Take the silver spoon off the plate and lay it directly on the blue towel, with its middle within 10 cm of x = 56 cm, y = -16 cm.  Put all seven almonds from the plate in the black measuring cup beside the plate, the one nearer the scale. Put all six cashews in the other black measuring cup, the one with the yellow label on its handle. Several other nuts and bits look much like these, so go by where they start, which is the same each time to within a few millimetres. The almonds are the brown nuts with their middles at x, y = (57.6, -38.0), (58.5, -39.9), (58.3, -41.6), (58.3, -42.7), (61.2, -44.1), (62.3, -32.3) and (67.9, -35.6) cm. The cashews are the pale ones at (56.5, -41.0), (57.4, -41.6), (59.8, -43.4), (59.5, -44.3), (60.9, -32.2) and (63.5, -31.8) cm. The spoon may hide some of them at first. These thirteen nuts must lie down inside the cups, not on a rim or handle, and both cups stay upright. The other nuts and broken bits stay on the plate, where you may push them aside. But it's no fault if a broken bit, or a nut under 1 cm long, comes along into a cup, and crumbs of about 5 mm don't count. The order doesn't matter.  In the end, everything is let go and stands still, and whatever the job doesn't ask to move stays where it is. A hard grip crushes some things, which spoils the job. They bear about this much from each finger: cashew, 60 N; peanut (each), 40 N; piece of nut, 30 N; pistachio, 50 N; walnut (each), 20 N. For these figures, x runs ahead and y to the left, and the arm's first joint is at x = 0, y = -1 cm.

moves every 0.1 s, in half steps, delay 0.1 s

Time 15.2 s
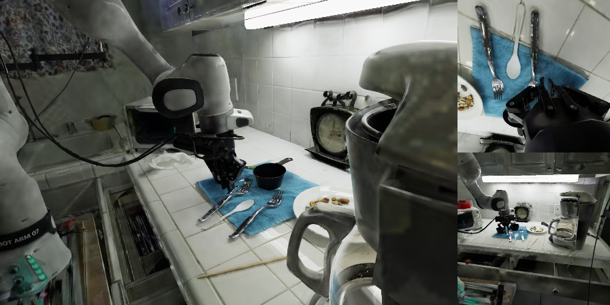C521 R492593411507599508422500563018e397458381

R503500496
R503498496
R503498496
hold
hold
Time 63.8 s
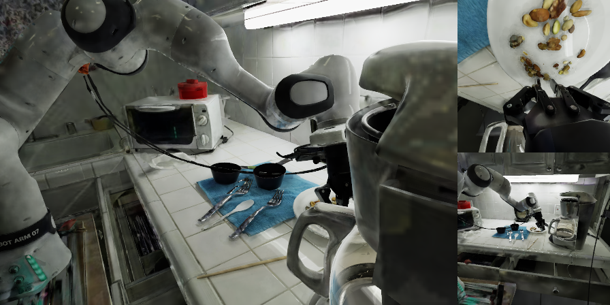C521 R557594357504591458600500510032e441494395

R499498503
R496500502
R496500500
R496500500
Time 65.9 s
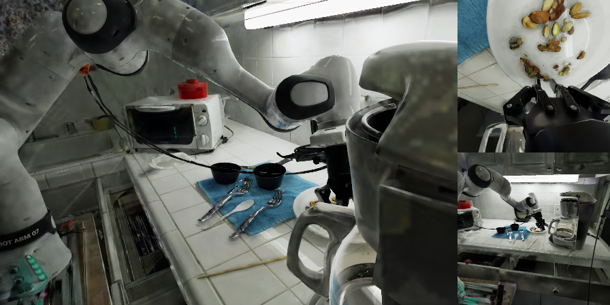C521 R556595357503591459600501510032e441495395

R502508499502500499468
R502510499502500499468
R502512499502500499471
R500506500500500500482
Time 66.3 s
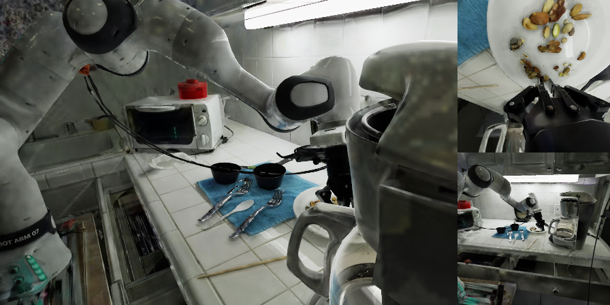C521 R556595358503591459600501510016e441495395

R502506499500500500486
R502506499500500500485
R502504499500500500486
hold
R502486499
R502470499
R502450499
R502430499
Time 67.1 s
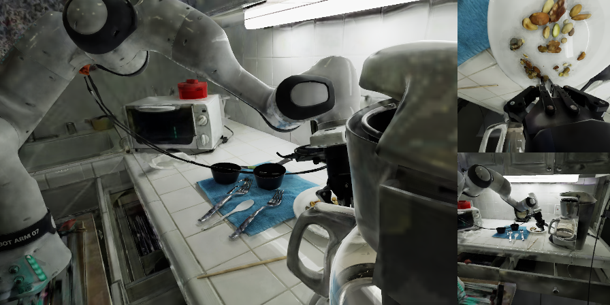C521 R556595358503591460600501510015e441494395

R501430497
R497440495
R496458493
R496474493
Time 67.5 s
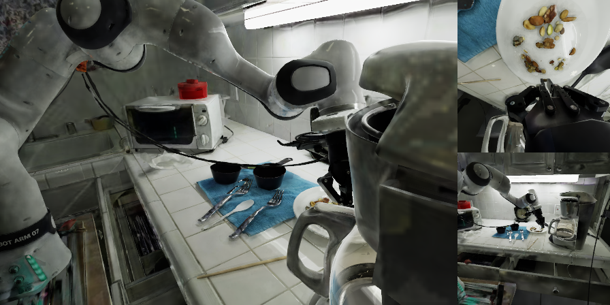C521 R557588359503592461600501510015e440492394

R496482493
R496484493
R498484492
R498486492
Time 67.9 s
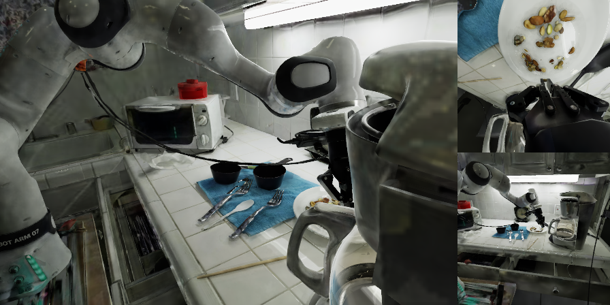C521 R557587358503592461600501509015e439492394

R497486495
R499490498
R497494499
hold
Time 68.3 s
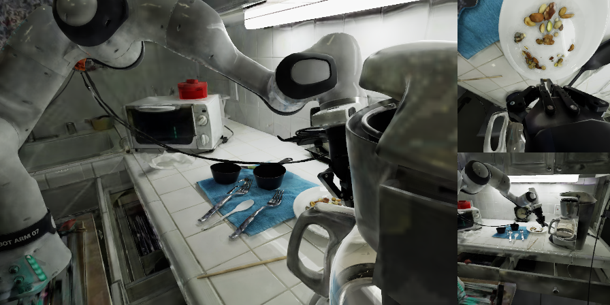C521 R557585358503592460600500509015e439491394

hold
hold
hold
R497504499
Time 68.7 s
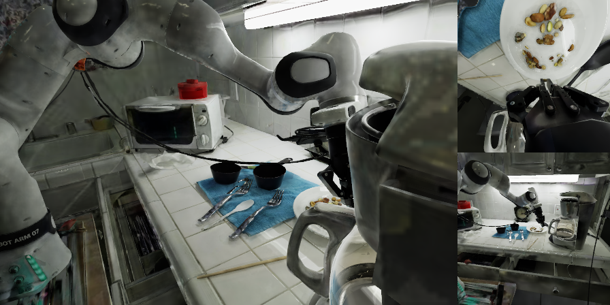C521 R557584358503591460599501510015e439491394

hold
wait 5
R498492505
R494486510504500498490
R475478531507496501490
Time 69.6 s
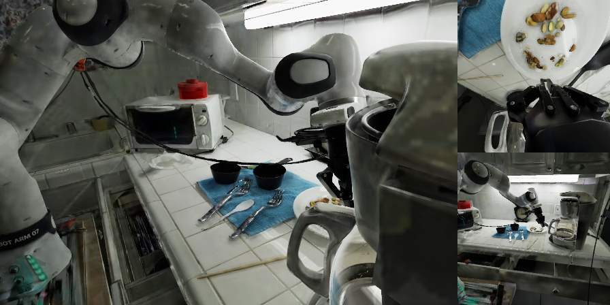C521 R556585358503591459600501510015e438490394

R456472550510494502490
R455476548510494502490
R444484558511492503490
R438492563513492503490
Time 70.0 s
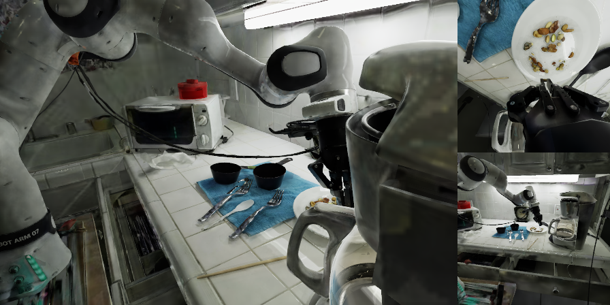C521 R552581364503593462599501512015e435486395

R433498568513492503490
R432498573513492503490
R431498576513492500490
R432498578513492500490
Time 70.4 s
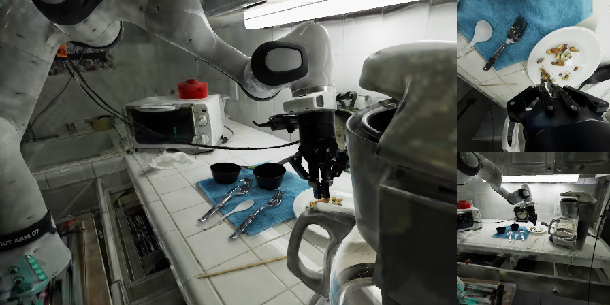C521 R542581373501594466599504515015e428479396

R432498578514492497490
R432496578514492497490
R434496577514492497490
R434494578514492497490
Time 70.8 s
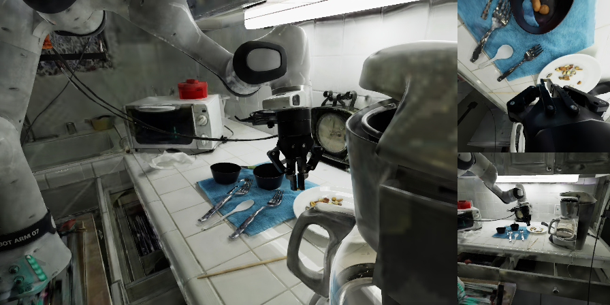C521 R532582384500596471598505519015e421473396

R434494578514494497490
R436492577514494497490
R438492577514494497490
R437492575514492497490
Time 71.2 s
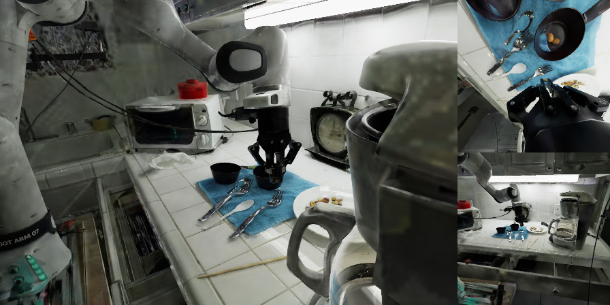C521 R522582395499597477597506522015e414468395

R439492574513494495490
R440492576513494495490
R440490576513494495490
R442490575513494495490
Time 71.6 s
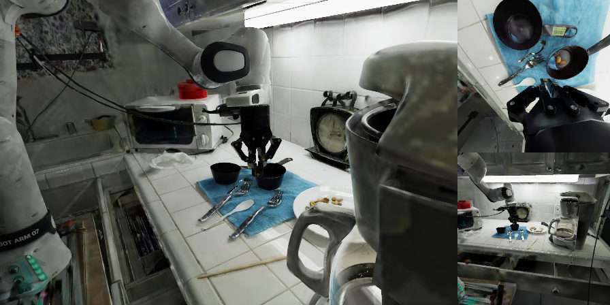C521 R512582406499598482596506526015e407464392

R442490575515494495490
R442490575516494496490
R442490575516494496490
R443490577516494496490
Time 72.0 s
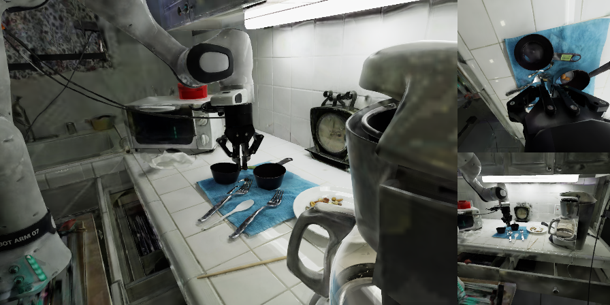C521 R501582417499599486595505530015e402461390

R449490576519496497490
R461490560517498498490
R478500545519498497490
R491508531521496496490
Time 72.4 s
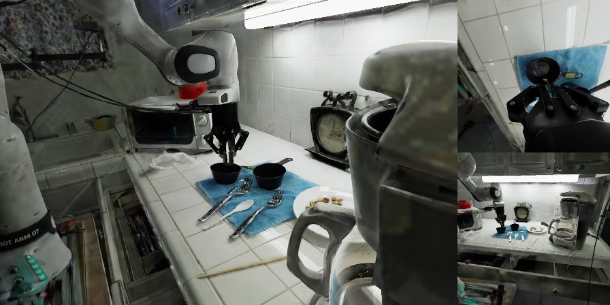C521 R493582426499600491594504535015e398459388

R500522522519496497490
R505526518515496499490
R511526512513498498490
R517524511510498497490
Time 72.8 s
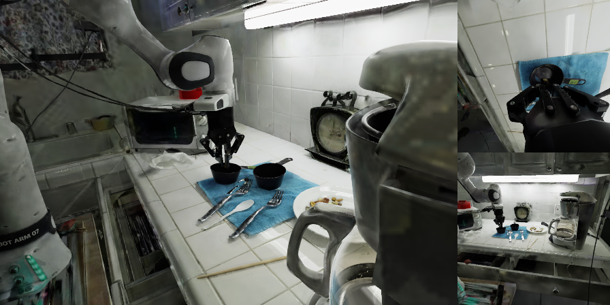C521 R490585428499600496593503536015e397459387

R521524510510498497490
R523522511508498498490
R523522511508500498490
R525522510507500496490
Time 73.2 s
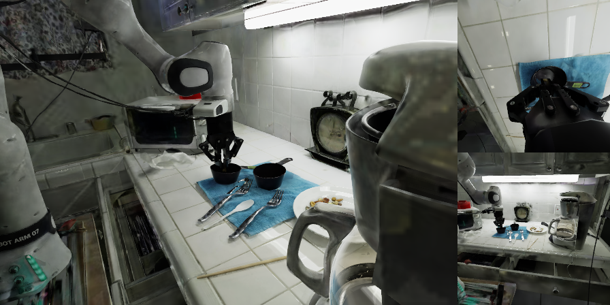C521 R489588428499600497593502537015e398459388

R525520510507500496490
R524514508507500496514
R522508509507500496507
R523504511507500496507
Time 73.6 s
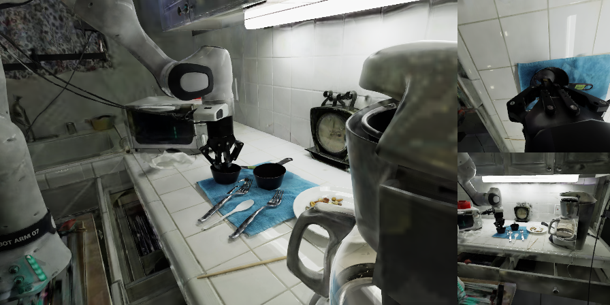C521 R489591428499600497593502536019e399460389

R523502511507500496500
R523500511508500498500
R523502511506500499500
R522502507
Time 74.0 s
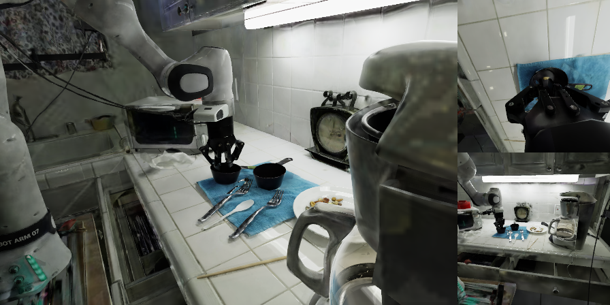C521 R490591429499600498593501536021e399460390

R519500506
R514500506
R509500504
hold
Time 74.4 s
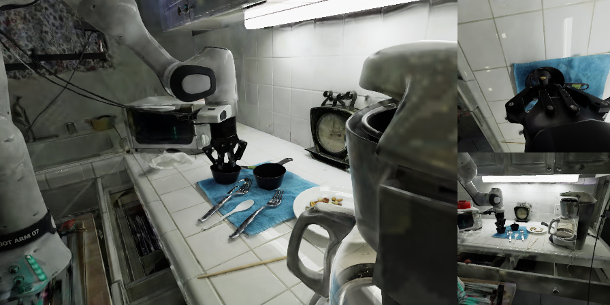C521 R492591429500600500593500536021e400461390

hold
hold
R496498497
R496498497
R495498498
R495498498
R495498498
R495498498
R495498498
R495498498
R495498498
R495498498
R495498498
R495498498
R495498498
R497498499
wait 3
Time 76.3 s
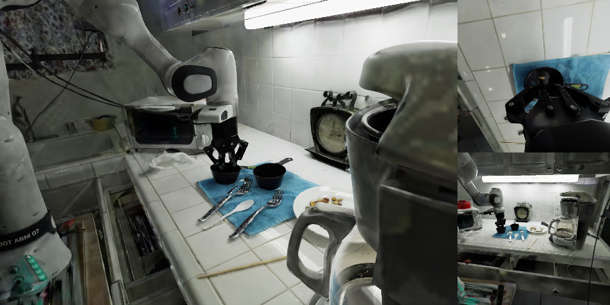C521 R492591429499600500593501536021e400461390

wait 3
R500490500
R500478500
R500452500499498498500
R502430499
R508434494498494496500
R516448487497492495500
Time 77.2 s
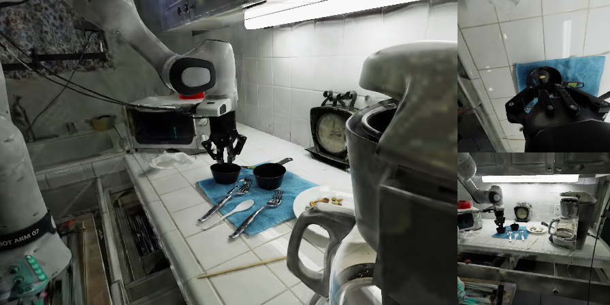C521 R491586430499600501593501538021e398459388

R535472462497490495483
R551490438495488494483
R551500438494490496487
R562502432494490496500
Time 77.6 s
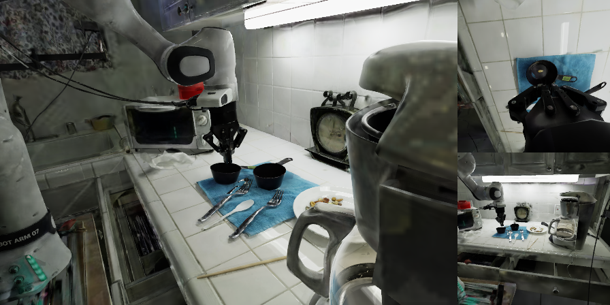C521 R494580426501600502591499541006e396458384

R568502431494490496500
R577506427493490495500
R583508421494490496500
R585510421494490496495
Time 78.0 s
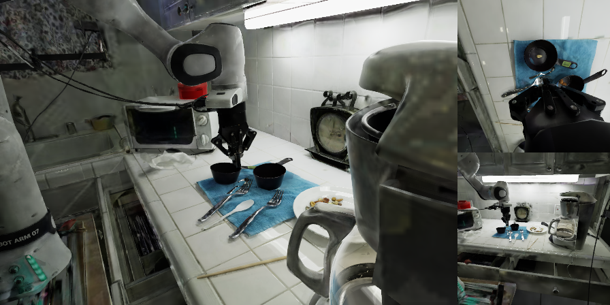C521 R501579415502600501589497545004e397459383

R586510422494490496514
R567512450496492497500
R568512452496492497500
R570512448497492499492
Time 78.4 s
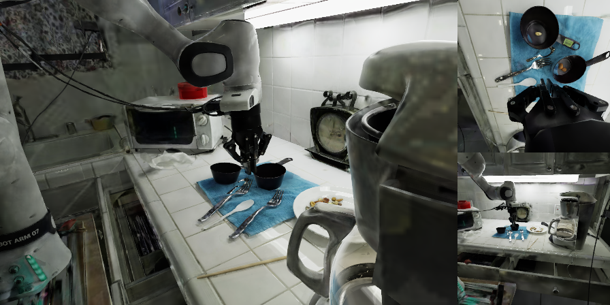C521 R509579404504600500587497549016e401460384

R580510437496492497486
R567510450497494499490
R567510446497494499500
R570512444497492499500
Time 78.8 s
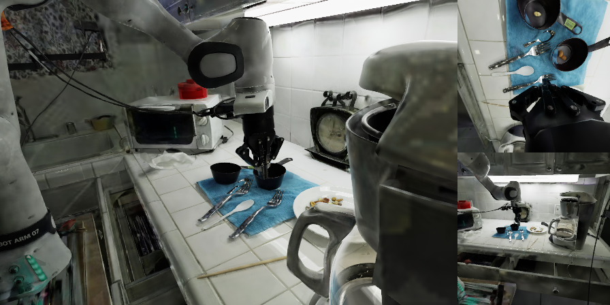C521 R516579395505600500586496552005e406462384

R578510433497492499500
R583512424495492498495
R586512422495492498514
R586514422496490500500
